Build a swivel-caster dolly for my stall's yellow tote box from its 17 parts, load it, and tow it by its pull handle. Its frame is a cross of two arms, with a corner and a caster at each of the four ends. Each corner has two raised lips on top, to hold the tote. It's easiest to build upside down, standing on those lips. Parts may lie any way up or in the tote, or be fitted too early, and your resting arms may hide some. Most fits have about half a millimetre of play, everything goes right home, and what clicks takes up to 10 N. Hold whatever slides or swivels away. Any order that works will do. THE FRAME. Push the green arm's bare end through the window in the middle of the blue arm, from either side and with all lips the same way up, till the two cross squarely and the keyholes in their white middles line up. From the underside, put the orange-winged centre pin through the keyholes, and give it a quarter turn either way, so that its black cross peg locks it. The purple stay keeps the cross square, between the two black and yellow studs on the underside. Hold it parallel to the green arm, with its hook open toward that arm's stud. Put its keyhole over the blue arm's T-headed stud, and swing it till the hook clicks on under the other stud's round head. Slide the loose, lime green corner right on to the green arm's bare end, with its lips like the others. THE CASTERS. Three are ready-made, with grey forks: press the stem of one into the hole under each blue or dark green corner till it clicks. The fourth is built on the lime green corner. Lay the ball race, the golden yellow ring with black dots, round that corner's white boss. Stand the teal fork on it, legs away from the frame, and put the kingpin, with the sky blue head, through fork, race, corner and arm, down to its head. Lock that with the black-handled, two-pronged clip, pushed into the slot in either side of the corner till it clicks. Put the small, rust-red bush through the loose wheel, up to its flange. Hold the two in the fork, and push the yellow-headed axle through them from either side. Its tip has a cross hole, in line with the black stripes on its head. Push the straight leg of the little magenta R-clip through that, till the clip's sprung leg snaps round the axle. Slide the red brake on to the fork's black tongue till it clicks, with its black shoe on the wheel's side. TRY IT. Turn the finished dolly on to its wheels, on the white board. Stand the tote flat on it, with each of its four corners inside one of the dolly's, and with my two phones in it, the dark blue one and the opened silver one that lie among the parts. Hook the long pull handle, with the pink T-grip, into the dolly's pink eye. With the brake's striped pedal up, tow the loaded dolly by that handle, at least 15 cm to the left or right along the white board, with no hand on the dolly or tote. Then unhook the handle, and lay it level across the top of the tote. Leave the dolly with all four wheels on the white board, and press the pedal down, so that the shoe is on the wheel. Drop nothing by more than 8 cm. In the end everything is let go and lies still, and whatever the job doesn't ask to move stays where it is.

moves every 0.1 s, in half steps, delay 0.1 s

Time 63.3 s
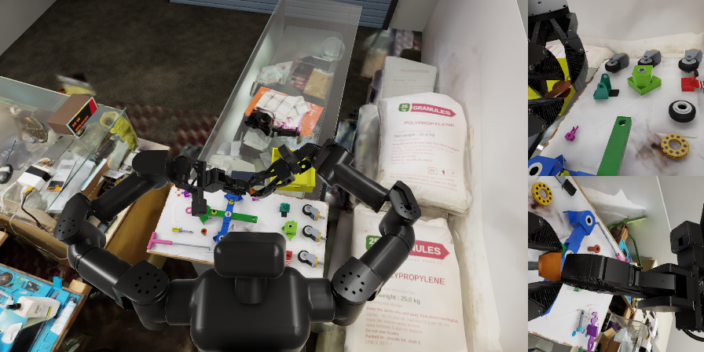C557 R493744391417545467461496592033e602708348 L491740392578562511437577509020e380708334

R494494496 L510508495498500500480
R492492494 L508506492496502498480
R490492493 L511502491498502498486
R490492493 L508500492
R490492493 L506502492
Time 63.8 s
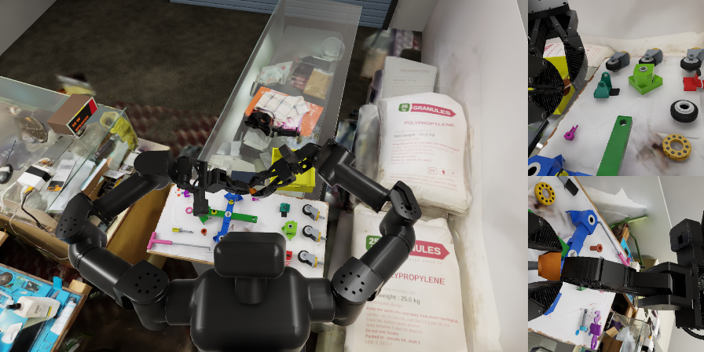C557 R494744392417545467461496592033e603708348 L492742392577562512437577508000e381709334

R490492493 L506502492
R490492493 L506502492
R490492493 L506502492
R490492493 L506502492
R490492493 L506502492
R490492493 L506502492
R490492493 L506502492
R490492493 L506502492
R490492493 L506502492
R490492493 L506502492
R490492493 L499494490
R490492493 L491488489
R492492494 L483482491500502498514
R496496498 L478482493500502500509
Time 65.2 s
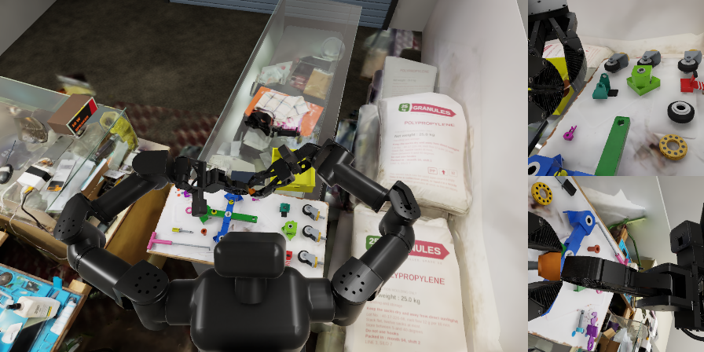C557 R492743391417544466460495591033e602708348 L490740391578562511437578508001e380708333

L474478496500500500524
L472476498500500500519
L482486501500500500514
L494494502500500500505
hold
